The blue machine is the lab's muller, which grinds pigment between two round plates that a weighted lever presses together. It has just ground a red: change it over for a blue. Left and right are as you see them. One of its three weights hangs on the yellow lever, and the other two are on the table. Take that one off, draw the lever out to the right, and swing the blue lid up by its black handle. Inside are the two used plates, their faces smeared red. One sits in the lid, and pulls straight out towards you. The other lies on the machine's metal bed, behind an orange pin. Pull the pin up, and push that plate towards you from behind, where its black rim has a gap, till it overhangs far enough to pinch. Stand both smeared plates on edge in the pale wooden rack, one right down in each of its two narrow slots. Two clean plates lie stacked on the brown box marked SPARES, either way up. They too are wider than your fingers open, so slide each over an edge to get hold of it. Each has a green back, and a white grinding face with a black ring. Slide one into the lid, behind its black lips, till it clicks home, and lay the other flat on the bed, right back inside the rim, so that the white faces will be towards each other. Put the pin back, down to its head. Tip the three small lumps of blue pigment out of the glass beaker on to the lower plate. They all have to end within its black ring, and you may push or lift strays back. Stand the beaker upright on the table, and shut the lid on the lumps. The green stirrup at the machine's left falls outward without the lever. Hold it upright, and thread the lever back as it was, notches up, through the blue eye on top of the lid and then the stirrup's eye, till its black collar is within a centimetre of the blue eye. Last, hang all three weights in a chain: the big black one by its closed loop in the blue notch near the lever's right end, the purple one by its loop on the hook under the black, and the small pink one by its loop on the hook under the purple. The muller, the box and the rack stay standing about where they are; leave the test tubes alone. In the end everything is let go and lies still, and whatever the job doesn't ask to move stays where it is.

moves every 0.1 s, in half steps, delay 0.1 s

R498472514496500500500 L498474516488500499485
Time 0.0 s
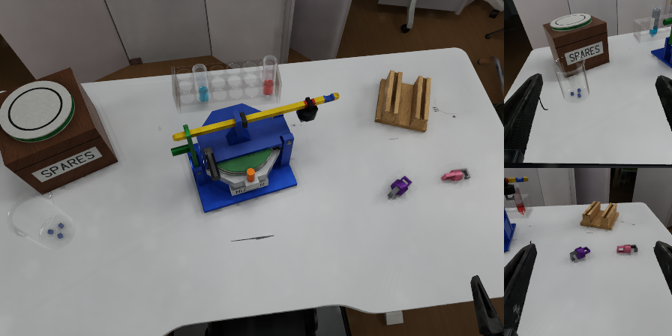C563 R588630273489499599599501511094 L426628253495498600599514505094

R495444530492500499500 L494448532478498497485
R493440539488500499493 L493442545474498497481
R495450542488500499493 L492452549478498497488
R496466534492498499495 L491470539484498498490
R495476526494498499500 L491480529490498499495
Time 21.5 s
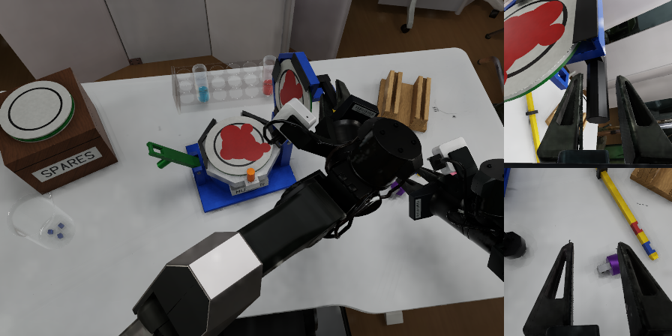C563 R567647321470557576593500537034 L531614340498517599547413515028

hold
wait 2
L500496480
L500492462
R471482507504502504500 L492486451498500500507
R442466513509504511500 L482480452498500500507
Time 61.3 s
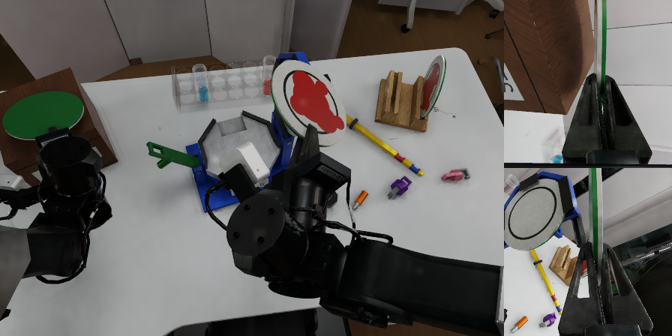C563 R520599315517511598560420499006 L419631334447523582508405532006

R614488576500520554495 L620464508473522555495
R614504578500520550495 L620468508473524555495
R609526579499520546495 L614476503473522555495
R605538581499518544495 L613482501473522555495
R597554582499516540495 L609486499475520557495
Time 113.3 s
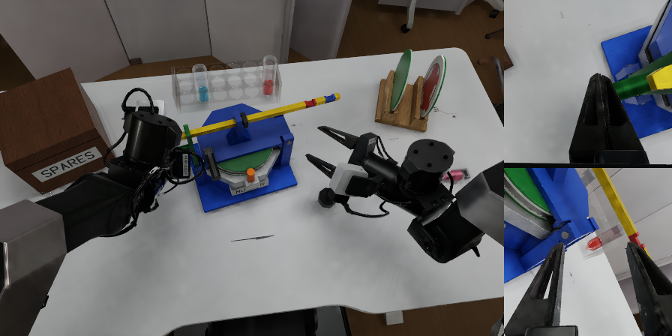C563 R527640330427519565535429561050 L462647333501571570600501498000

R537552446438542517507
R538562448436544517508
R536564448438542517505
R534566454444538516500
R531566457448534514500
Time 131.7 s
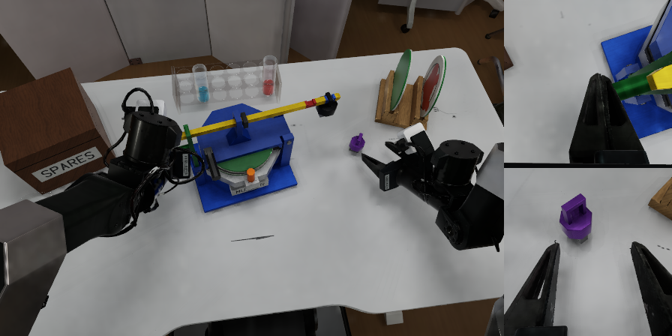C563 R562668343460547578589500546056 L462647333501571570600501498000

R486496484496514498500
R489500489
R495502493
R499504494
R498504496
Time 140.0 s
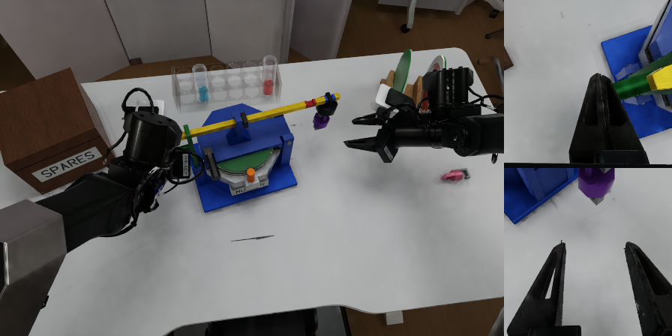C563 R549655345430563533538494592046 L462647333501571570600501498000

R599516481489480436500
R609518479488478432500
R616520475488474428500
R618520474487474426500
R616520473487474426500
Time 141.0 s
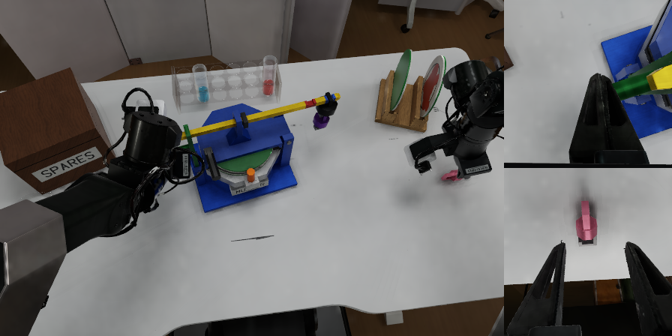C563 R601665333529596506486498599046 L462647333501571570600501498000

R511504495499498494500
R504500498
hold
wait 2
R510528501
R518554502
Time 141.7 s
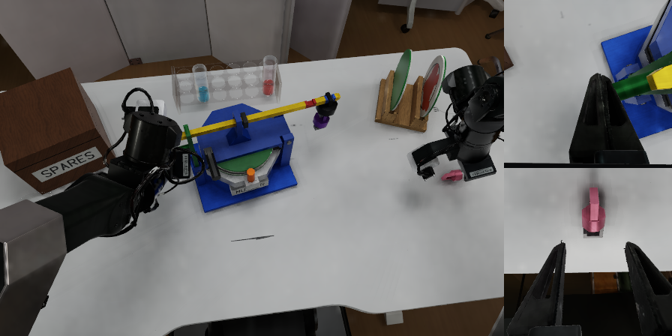C563 R604666332534594507484499599046 L462647333501571570600501498000

R521566496496502500491
R519564494494502499491
R512540497498502500495
R506520499
R502506500500500500462
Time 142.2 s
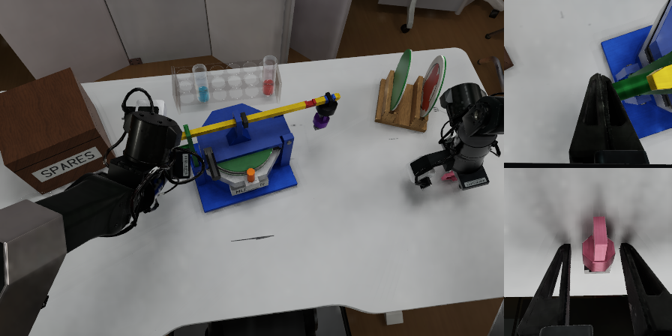C563 R608678332534594505485500599038 L462647333501571570600501498000

R500502500500500500462
R500502500500500502477
R500500500500500502479
R500500500500500500479
R498500500500500500479
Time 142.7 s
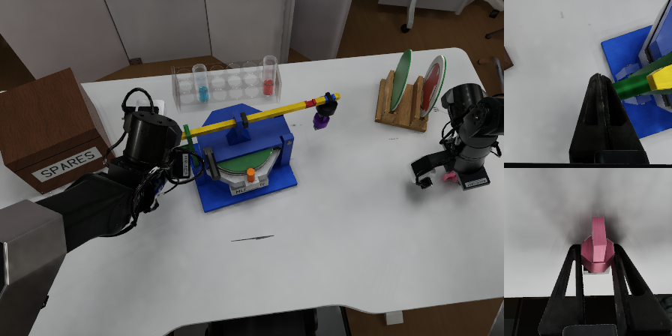C563 R608678333534594505485500599021 L462647333501571570600501498000

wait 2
R488472499504502504490
R476444497505504507490
R433450484516514520490
R394472473525524531490
R376492457524524537490
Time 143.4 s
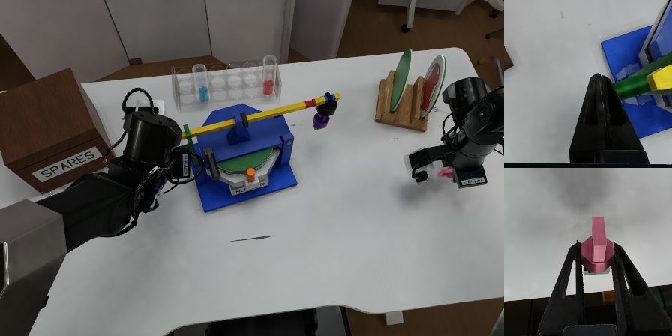C563 R600671331525596510495491600021 L462647333501571570600501498000

R376496457524524539490
R377494469527528541490
R376492475529530544490
R381494486529528546490
R386494493529528546490
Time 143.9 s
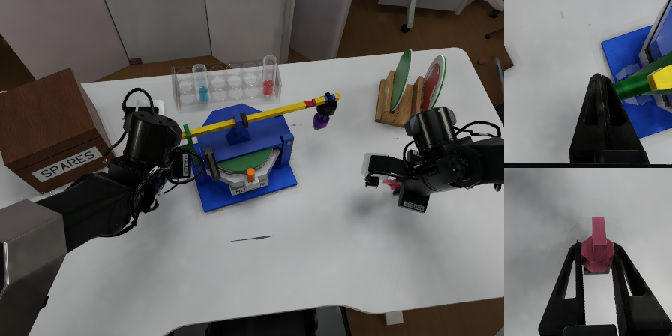C563 R569671324493595530531473591022 L462647333501571570600501498000

R395496504529530544490
R400498510527528543490
R411498524527528543490
R418502533527530543490
R426502546529532544490
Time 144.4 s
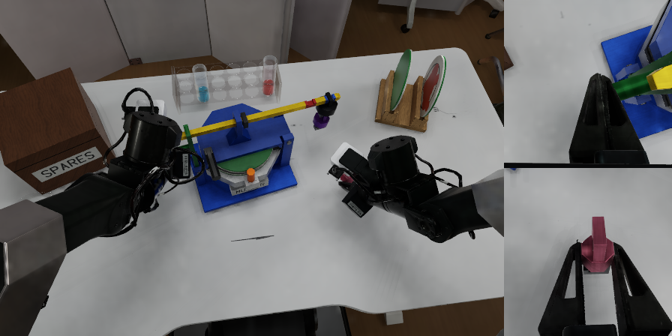C563 R544668329471575559568473568022 L462647333501571570600501498000

R431502554529530544490
R440502565527530543490
R445502574527530543490
R455498573524526537490
R466498566521522531490
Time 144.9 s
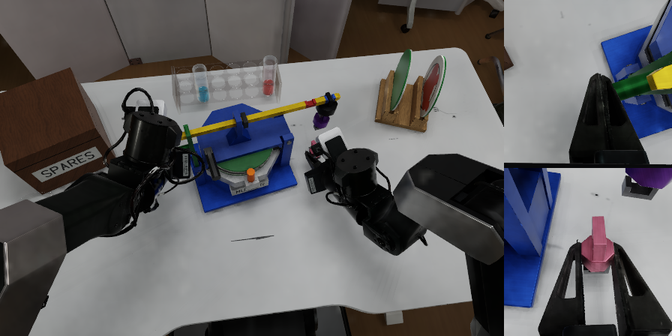C563 R530668345468545584592492539022 L462647333501571570600501498000

R488492547514514518490
R503488529509506509490
R510484515504504504490
R511486509
R504488504
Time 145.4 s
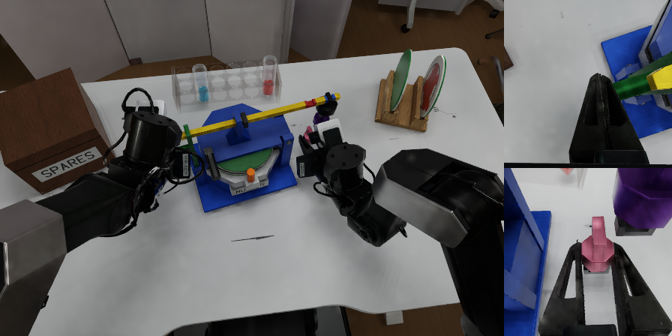C563 R529667352472536589595499530022 L462647333501571570600501498000

R500490504
R500494502
R500494502
R500494502
R500494502
R500496502
hold
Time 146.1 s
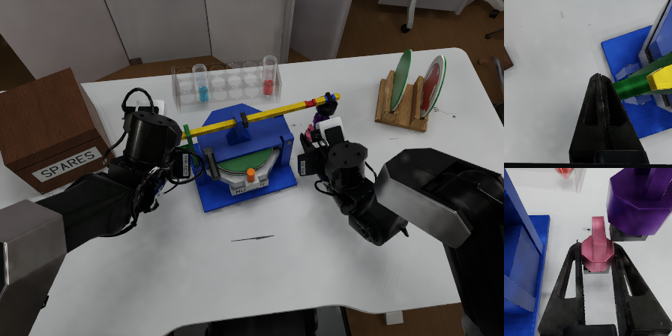C563 R529666353472535589595499530022 L462647333501571570600501498000

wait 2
R490500501
R480502502
R476506499
R474506497
R494504499
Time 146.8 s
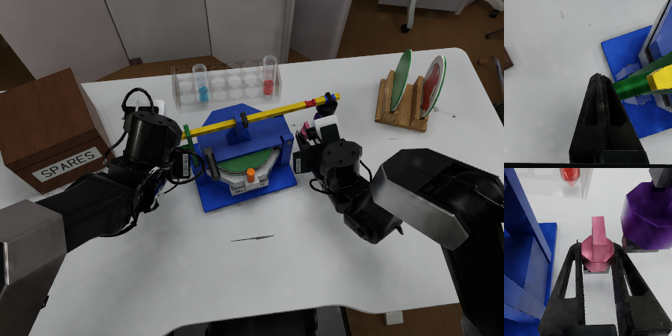C563 R526665353472534590595500530022 L462647333501571570600501498000

R512496503
R516496504
R514496502
R506502497
R502506496
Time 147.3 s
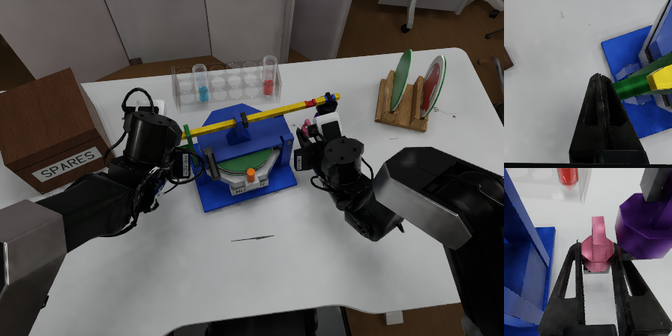C563 R527664354472533590596501530022 L462647333501571570600501498000

R500504498
R500504498
R500504496
R500504498
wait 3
R502502496
R507504493
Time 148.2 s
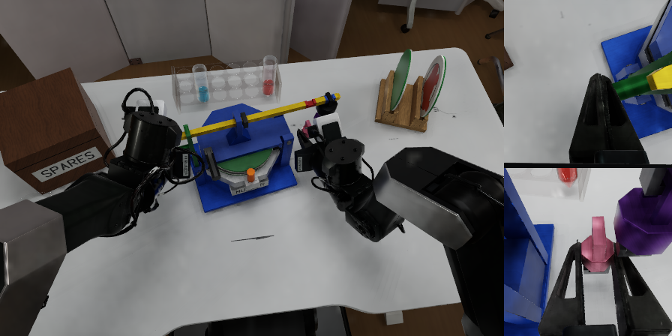C563 R527665354472534590595500530022 L462647333501571570600501498000

R507502495
hold
R506498503
R510498503
R514498504
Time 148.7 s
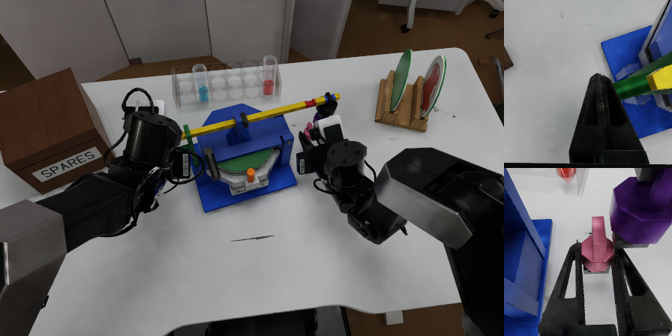C563 R528666353472535589595500530022 L462647333501571570600501498000

R514496504
R516496504
R519496506
R517496506
R513496506
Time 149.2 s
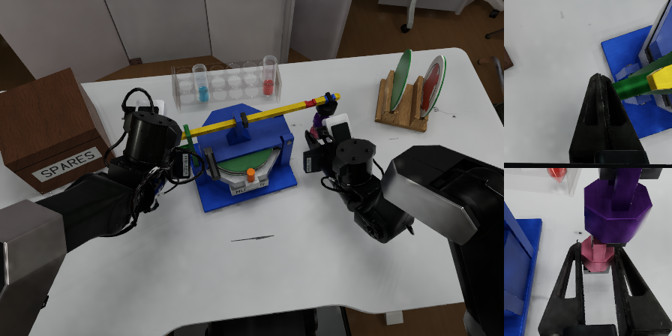C563 R532666354472535589595500530022 L462647333501571570600501498000

R502504502
R498514500
R498516498
R500518498
R498508500
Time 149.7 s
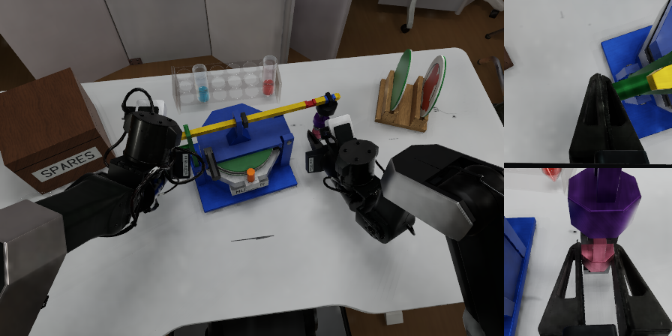C563 R533667355472534590595500530022 L462647333501571570600501498000

R498506498
R498504498
R500504498
R500504500
R500506498
R500504500
R500504498
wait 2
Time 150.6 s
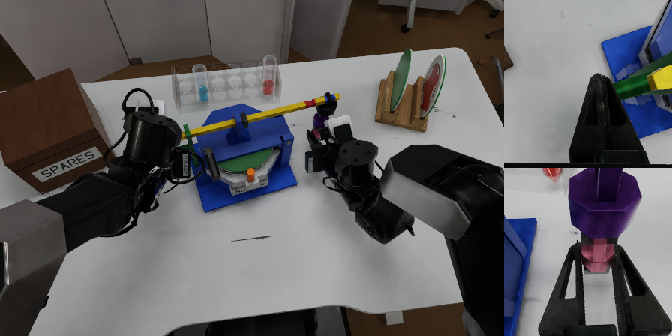C563 R533667355471533590595500530022 L462647333501571570600501498000

R500502500500498500514
R500502500500498500513
R500502500500500500510
hold
R506494481500500500507 L479496489500502500514
R512488463500500500507 L456492479500502500508
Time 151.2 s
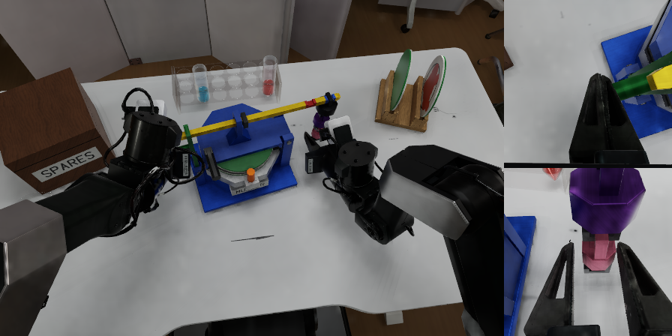C563 R533668354472534590595500530034 L462647333501571570600501497001

R520470434 L452482466500498500523
R526450418 L448474460500494504518
R523446428 L448478460497492506531
R516448448 L450482462495492505522
R507466471 L459492473495492505512
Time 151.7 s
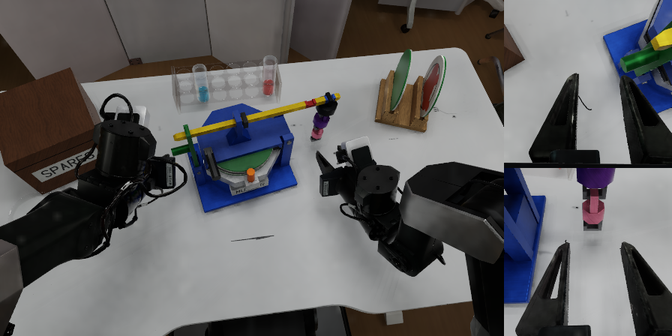C563 R538660339471535589595500531039 L458640326506569572600498493040

R502480486 L466500484496492504500
R500496496 L469508490496492504500
L471514493495492505500
L472514495495494505500
L472514495495494505500
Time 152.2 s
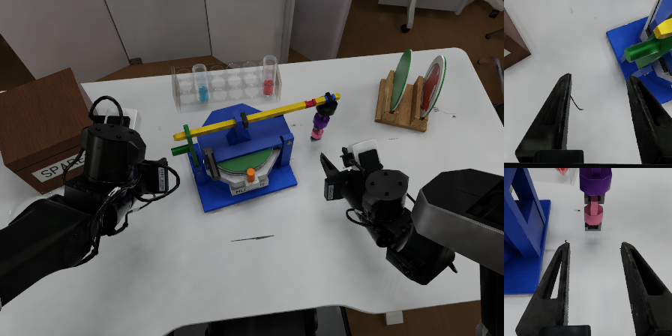C563 R538657336471534590595500531039 L456638323506569572600498493046

L472512495495492505500
L480508496496494504500
L488504499
L494502499
hold
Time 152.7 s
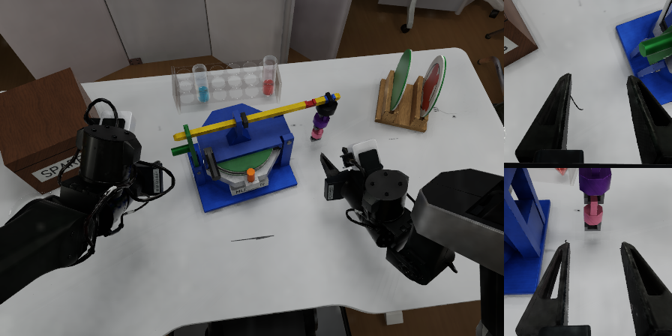C563 R538657336471534590595500530039 L453640323503571570600500496046

hold
hold
hold
hold
hold
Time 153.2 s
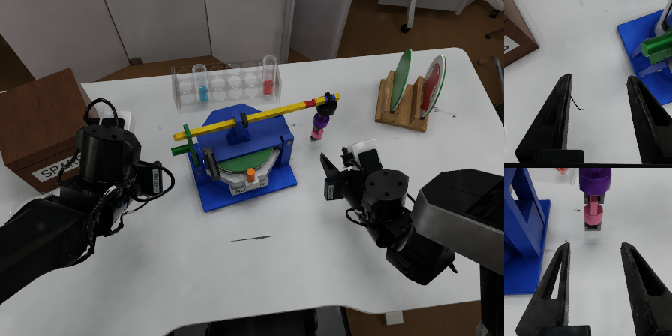C563 R538657336471534590595500530039 L453640323503571570600500496046

hold
hold
hold
hold
hold
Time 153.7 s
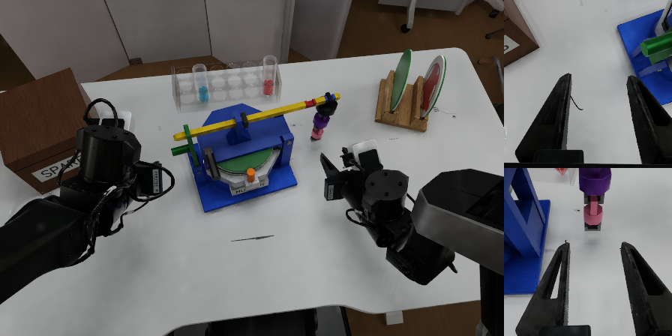C563 R538657336471534590595500530039 L453640323503571570600500496046

hold
hold
hold
hold
hold
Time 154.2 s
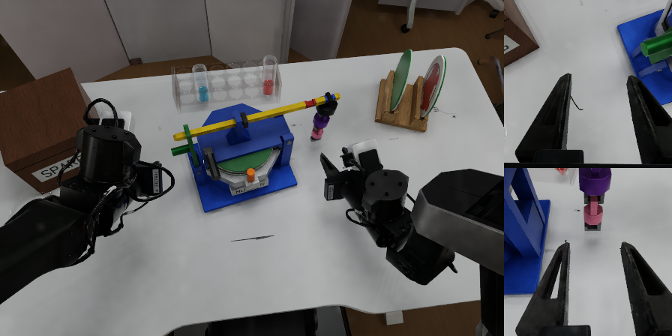C563 R538657336471534590595500530039 L453640323503571570600500496046

done
